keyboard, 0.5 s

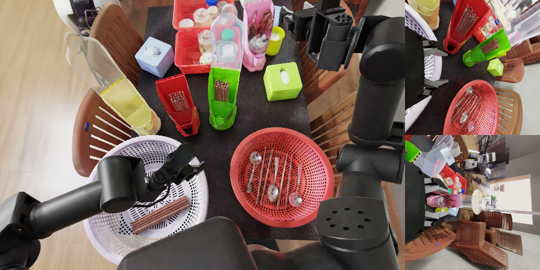R 198 470 503, -14 42 90, 99 0 15, 53. L -101 730 179, 41 73 54, 68 15 -72, 64. Camera 937, -9 94 33, 100 10 0

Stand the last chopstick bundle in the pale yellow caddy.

R> x1 L> a51 f57 s104 k20 e9 j18
